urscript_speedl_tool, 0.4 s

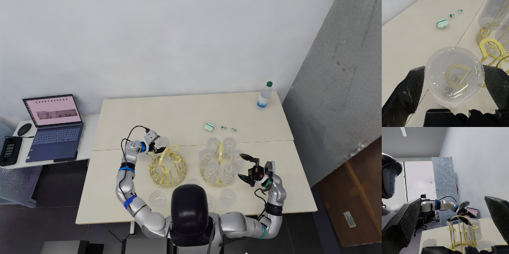R 174 795 341, -83 -51 20, 18 9 98, 82. L -173 959 540, 71 52 47, 53 3 -84, 71. Camera 1128, -2 83 55, 100 3 0

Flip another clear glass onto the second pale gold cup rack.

speedl(in_tool([0.000, 0.000, 0.000, 0.00, 0.00, 0.00]), a=5) # right
rq_move(0) # right
speedl(in_tool([0.000, 0.000, 0.000, 0.00, 0.00, 0.00]), a=5) # left
rq_move(83) # left
